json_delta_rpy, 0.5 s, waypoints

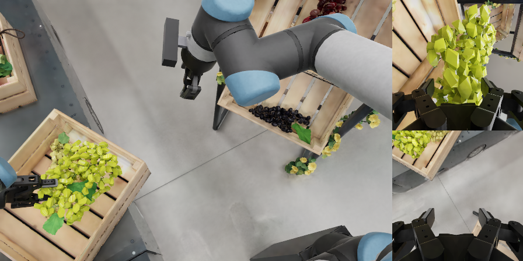R 537 -128 936, 23 18 -96, 86 -50 11, 68. L 526 302 724, -24 -84 -50, 3 -52 86, 70. Camera 168 49 1566, 35 -19 -92, -49 -87 0

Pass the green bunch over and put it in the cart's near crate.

{"right": {"position": {"x": 0.0, "y": 0.1, "z": 0.0}, "rotation": {"roll": 0.0, "pitch": -0.1, "yaw": -0.1}}, "left": {"position": {"x": -6.7, "y": -4.2, "z": -89.4}, "rotation": {"roll": 0.1, "pitch": -1.4, "yaw": 0.6}, "grip": 0.37}}
